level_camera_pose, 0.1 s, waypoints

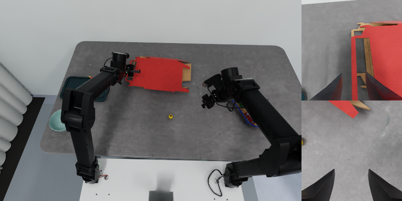R 260 725 457, -27 88 38, 83 2 55, 43. L -136 745 669, 10 65 75, 99 1 -14, 29. Camera 872, -1 85 53, 100 1 0
R565681364473588538583502555043 L466686417510565575599501486029

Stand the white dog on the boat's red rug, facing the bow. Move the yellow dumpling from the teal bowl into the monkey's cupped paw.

R556682366472587540584502554044 L466686417510565575599501486028
